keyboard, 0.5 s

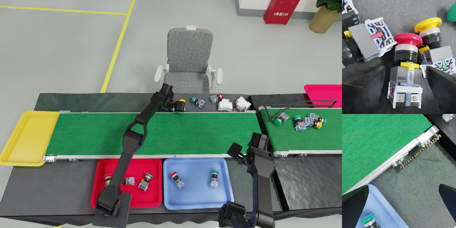R 367 823 292, 28 90 34, 79 -1 -61, 85. L 37 971 680, 39 83 41, 91 -28 -29, 51. Camera 1001, 2 84 54, 100 -2 0

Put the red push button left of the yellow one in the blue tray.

L> x40
